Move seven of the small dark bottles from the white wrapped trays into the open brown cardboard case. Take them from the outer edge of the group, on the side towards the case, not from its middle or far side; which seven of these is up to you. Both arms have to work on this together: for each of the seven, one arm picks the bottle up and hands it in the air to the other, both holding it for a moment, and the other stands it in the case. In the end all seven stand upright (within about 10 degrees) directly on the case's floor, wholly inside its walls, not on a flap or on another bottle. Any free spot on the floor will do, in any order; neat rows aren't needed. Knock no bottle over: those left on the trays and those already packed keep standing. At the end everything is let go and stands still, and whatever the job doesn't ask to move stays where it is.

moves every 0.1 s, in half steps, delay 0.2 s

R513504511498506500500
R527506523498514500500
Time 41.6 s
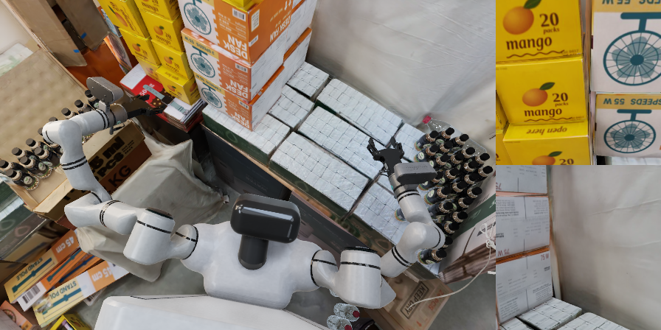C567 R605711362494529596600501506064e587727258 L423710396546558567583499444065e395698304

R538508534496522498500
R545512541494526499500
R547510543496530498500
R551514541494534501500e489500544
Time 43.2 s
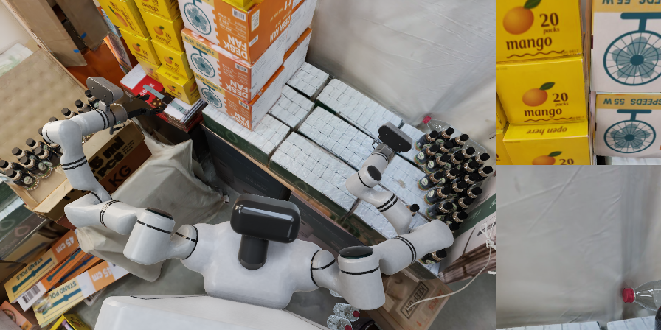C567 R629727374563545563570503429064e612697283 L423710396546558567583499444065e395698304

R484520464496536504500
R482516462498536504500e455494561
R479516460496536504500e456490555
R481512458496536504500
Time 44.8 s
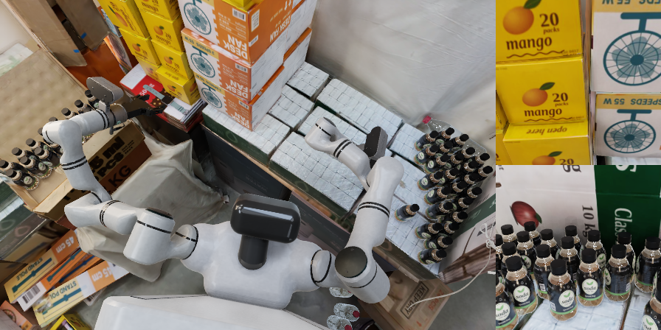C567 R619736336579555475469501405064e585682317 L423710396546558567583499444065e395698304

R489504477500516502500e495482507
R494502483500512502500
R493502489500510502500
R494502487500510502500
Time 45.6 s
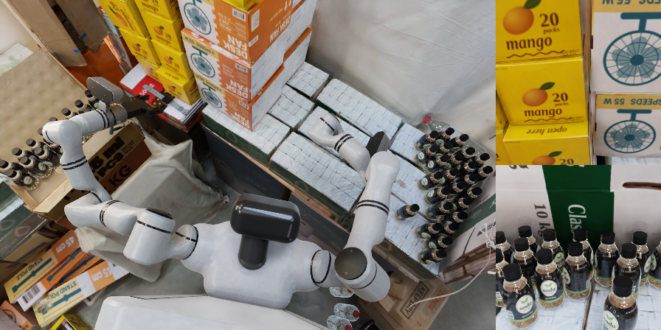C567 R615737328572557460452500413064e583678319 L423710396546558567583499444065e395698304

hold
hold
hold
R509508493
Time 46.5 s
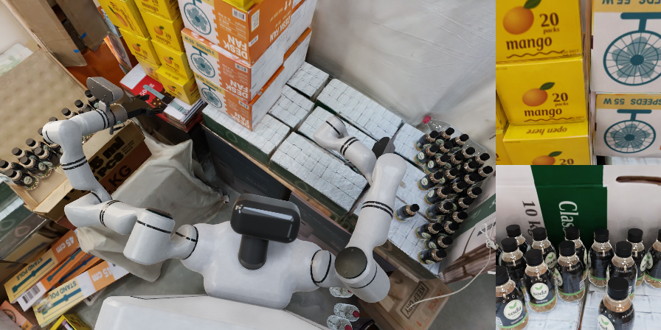C567 R620740324571557459449500414064e588678316 L423710396546558567583499444065e395698304

R545532473
R540528475
R528520483
R523516485
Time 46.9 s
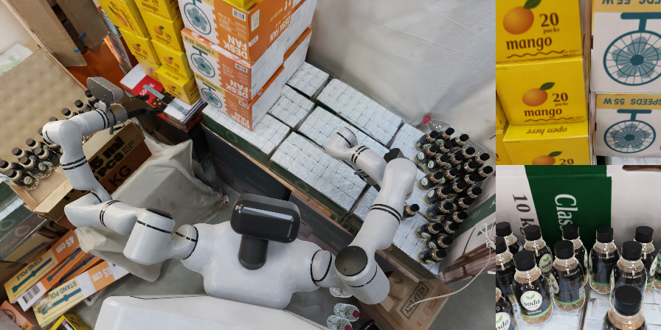C567 R629747319571557459449500414064e595678313 L423710396546558567583499444065e395698304

R521516488e509498493
R519514488e509498493
R515512492
R511510495
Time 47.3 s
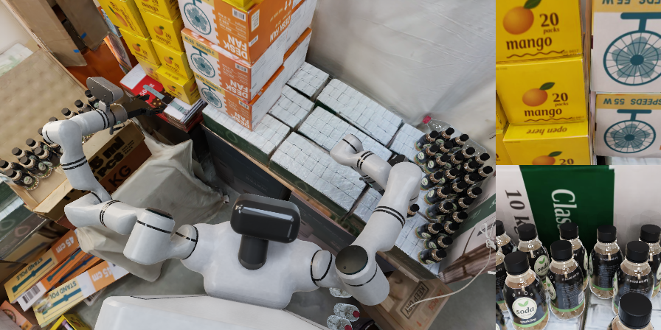C567 R633750316571557459449500414064e598678310 L423710396546558567583499444065e395698304

R509508495
R511508495
R513508492
R511508493
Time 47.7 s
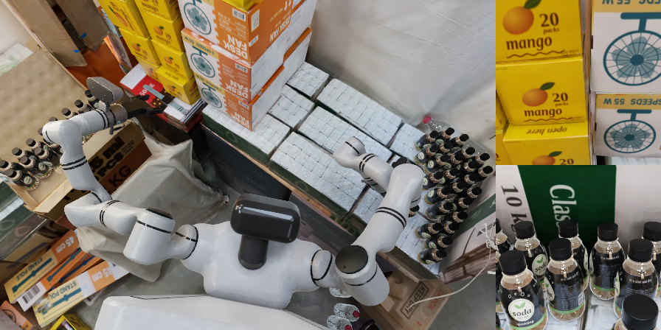C567 R635752315571558459449500414064e599679309 L423710396546558567583499444065e395698304

R508506497
R504502500
hold
hold
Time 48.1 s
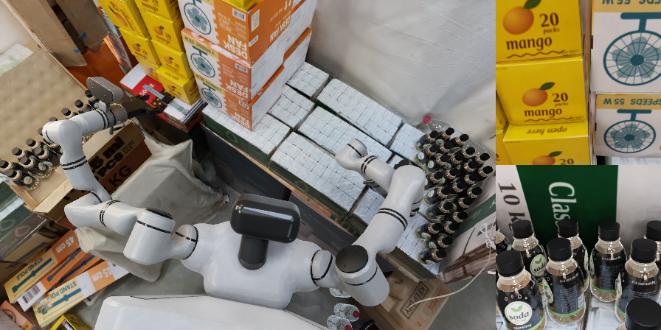C567 R637754314571557459449500414064e600679308 L423710396546558567583499444065e395698304

hold
R500500500500500500460
R500500500500500500460
R500500500500500500460
R500500500500500500460
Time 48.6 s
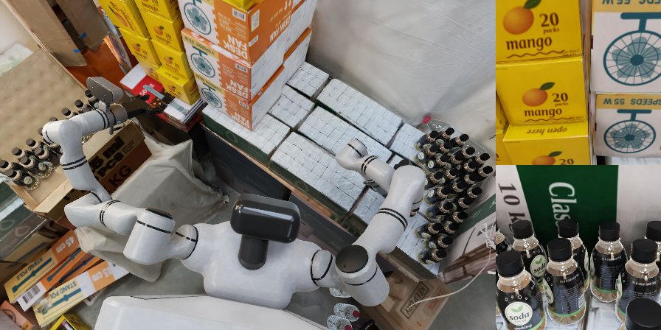C567 R637754314571557459449500414049e600679308 L423710396546558567583499444065e395698304

R500500500500500500460
R500500500500500500460
hold
hold
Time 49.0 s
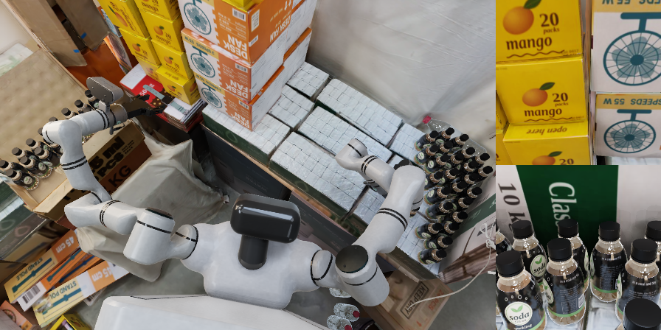C567 R637754314571557459449500414045e600679309 L423710396546558567583499444065e395698304

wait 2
R493484507500498500490 L500500500500500500480
R484466516500494500490 L500500500500500500480
R477456533500486500490 L500500500500500500488
R472456541500480498490
R470462552500474498490
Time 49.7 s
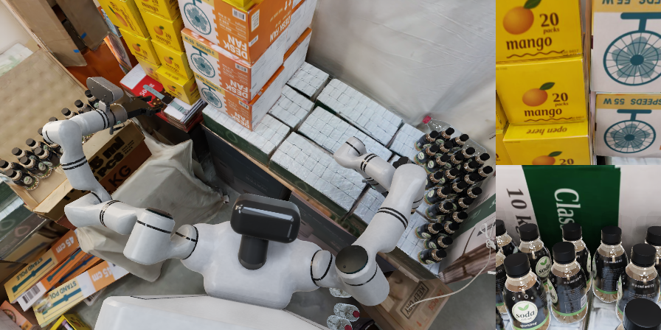C567 R635751315571558460451500413045e600678309 L423710396546558567583499444047e395698304

R470468558500470500490
R471474562500466500490
R473478561502464500490
R473482563502462500490
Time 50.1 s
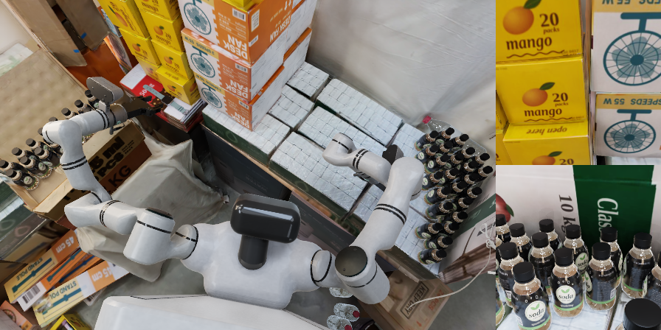C567 R629743326578558476470499404045e596672312 L423710396546558567583499444046e395698304

R475486565500460498490
R475488565500460498490
R475492563502462500490
R475492561502462500490
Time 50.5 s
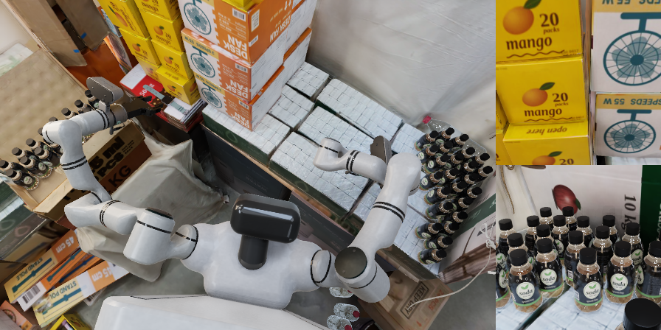C567 R623740339582557498498499400045e594669314 L423710396546558567583499444046e395698304

R477492561500462500490
R475492561502462500490
R475490561502462500490e515504490
R470490558500462500490e521510488 L511496495498506502500
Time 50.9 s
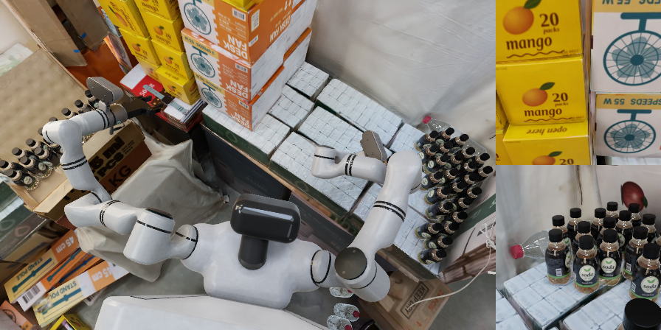C567 R618739352579558521526499403045e594667314 L423710396546558567583499444046e395698304

R472492551502464500490 L523492489496510502500
R470492552502462500490 L531486487496516502500
R468488552502462500490 L533486486496516502500
R465486548502464500490 L535484486496516504500
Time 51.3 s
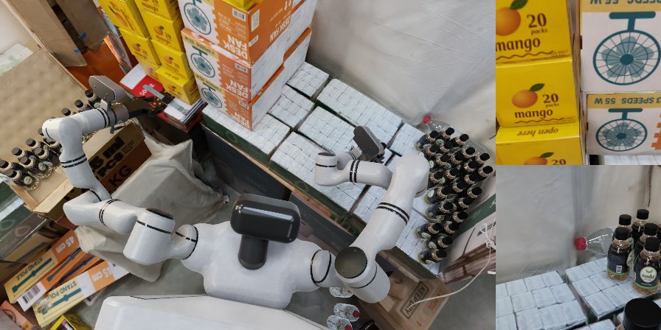C567 R611738364570558543552500415045e597667312 L426709394549560564580499440046e395697305

R463486546502464500490e528502479 L534484484496518504500
R459486545500462500490e531506474 L536482484496520504500
R458488539502464500490 L540482481495520507500
R454484537502464502490 L544480481495520507500
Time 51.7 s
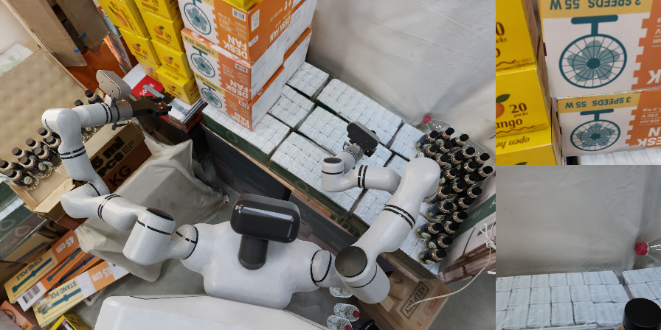C567 R603735374555558560574499433045e601665308 L433706391555563555572499431046e395692309

R450480536500462500490 L544480481497522506500
R447476532502462500490 L544482481497522506500
R443476531502462500490e523488473 L544482481497520506500
R442476523502464500490e521490473 L544480481497522506500
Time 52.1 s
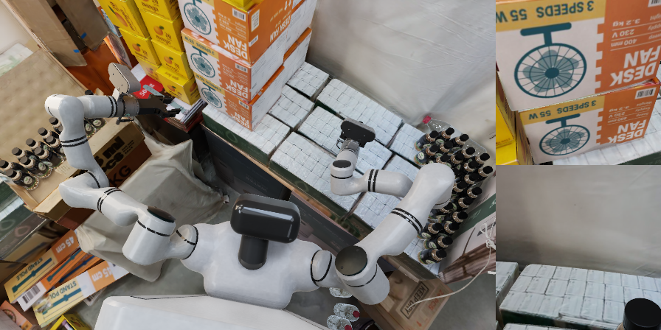C567 R592733381536558573590499456045e606662303 L441703387559567544561499421046e396686315

R440476519502466502490 L542482481497522506500
R437476513500464502490 L542482481497522506500
R437472509502462502490 L544482481497520506500
R438474501502462500490 L544480481499520506500e510464519
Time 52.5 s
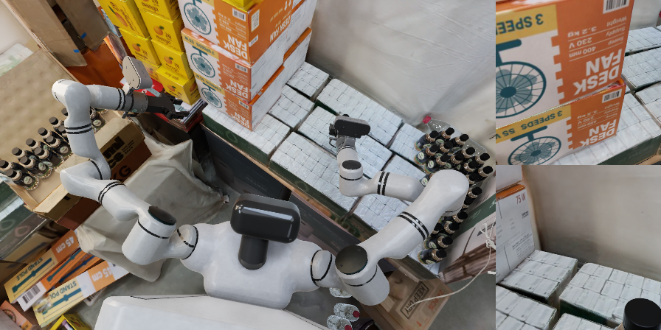C567 R579729386515558580598500482045e610658299 L450700383562571533548499412046e399680321

R437476497500462500490 L544482479499522506500e510462517
R437476493500462500490 L542482481499522508500
R441476493502464502490e511486475 L544482481499522508500
R442476486502464502490e509486475 L544482481499520506500
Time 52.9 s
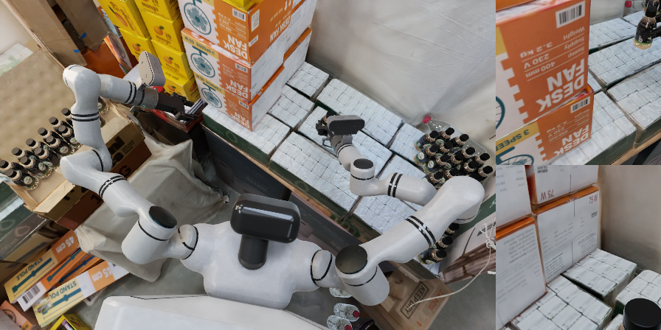C567 R565724385491558581599500511045e612653293 L459697379562575522534499406046e402674325

R443480480500464502490 L544484481499520506500
R443478478500464500490 L546484479501522506500e520464516
R441476478500464500490 L546484479501522506500e522462514
R441474474502462502490 L542484483501520508500
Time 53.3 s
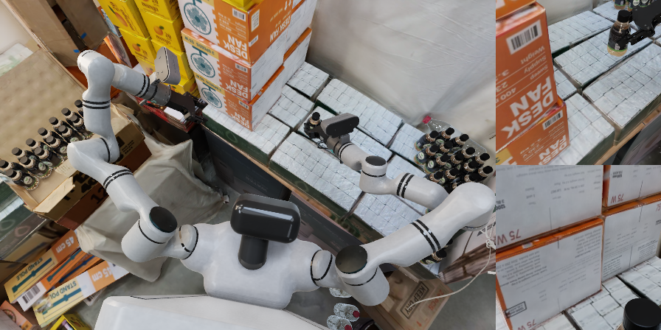C567 R552721381469558575592500538045e613648289 L468695375561579512520499402046e408668331

R439472473502462502490e474452501 L546486481501520508500
R440474468500462502490 L548488479501520506500
R436470467504460500490 L546490479501520506500
R436472467504462500490 L544490479501520508500e534464512
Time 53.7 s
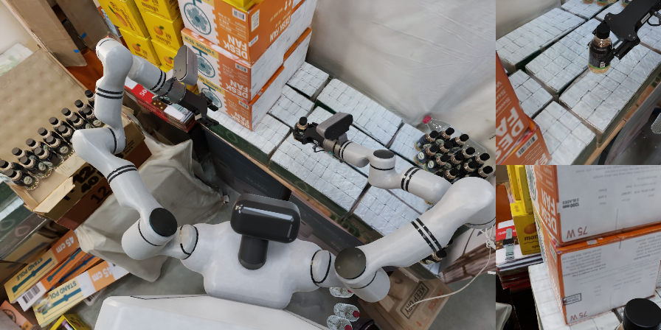C567 R541718375450559564579501561045e609639288 L477692370558582503506500400046e414662335

R440480464502462500490 L546490481501520508500e535462510
R440484464502462500490 L546488483501520506500
R436482465502464500490 L548492481501520506500
R434482467500466500490 L548498479501520506500
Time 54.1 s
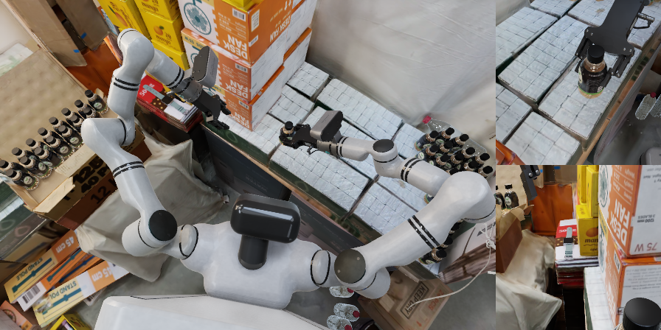C567 R528713368434558548559500580045e605636291 L486690366553585495492500400046e421656338

R434484471500468500490 L548500479503518506500
R437486477500472500490 L542504481501516506500e533480504
R446488482500478500490 L534504484500512504500e524482501
R456488487500484500490 L529500489502508502500
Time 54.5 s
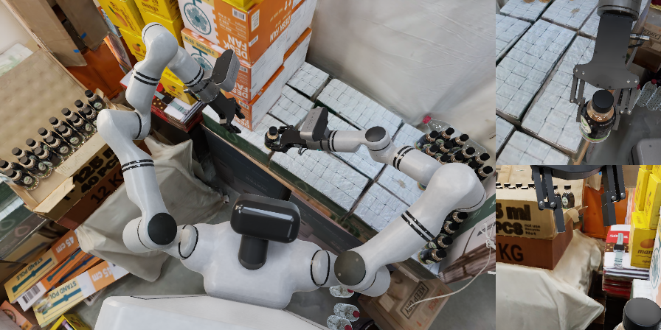C567 R516710362425558532539500592045e601636296 L495690362548587489479500402046e431653340

R475494493500492500490 L517502492502506502500
R478494498500494500490e495508511 L513506494
R476494501e493508513 L514508496500504500500
R476494499500494502490 L516508496
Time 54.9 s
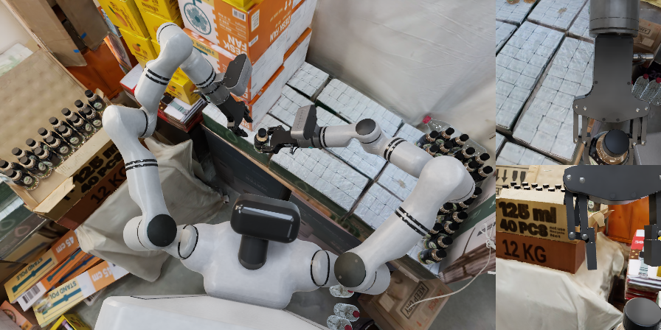C567 R508708359422558525530500595045e597636299 L500691360546588487473500404046e434651341

R480496500 L514506496500502502500e504488498
R482494500 L512504497e502486496
R488496499500498500490 L506498497
R490496501 L506502497500502500500
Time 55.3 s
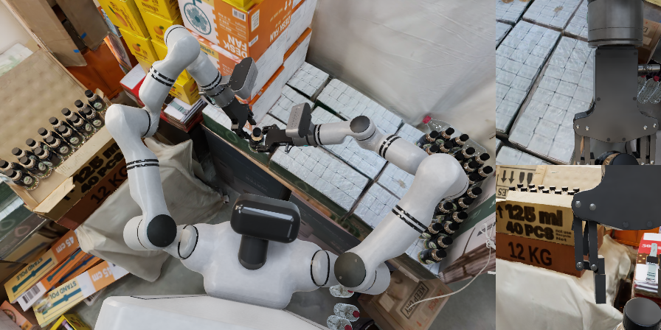C567 R505708359421557522528500596045e596637302 L502693359545588486472499404046e435651341

R490496501 L508508497
R488496501 L512510497
R492498503 L508508497
R496498502 L502504500
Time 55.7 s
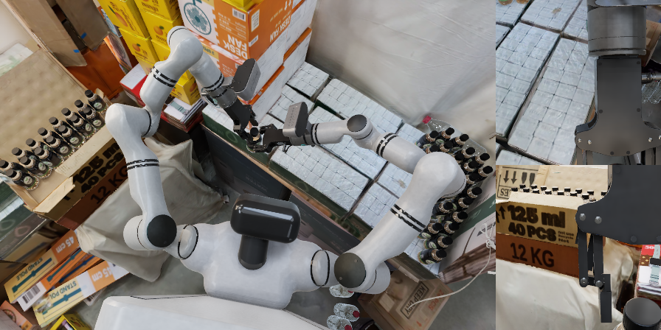C567 R503707359421558522527500596045e595637302 L504693359545588486471500404046e436651341

R498498504
R498498504
hold
hold
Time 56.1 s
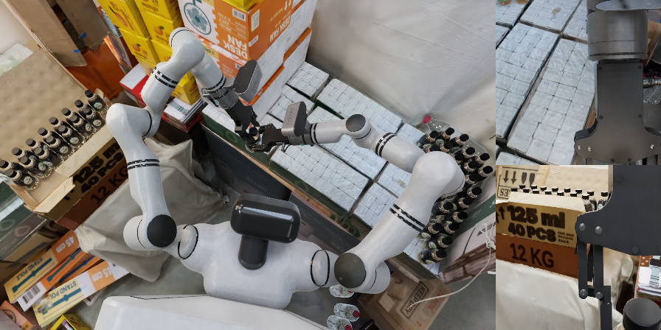C567 R502707359421558522527500596045e595637303 L504694359545588486471500404046e436651341

hold
L500500500500502500460
L500500500500502500460
L500500500500500500469
L500500500500500500476
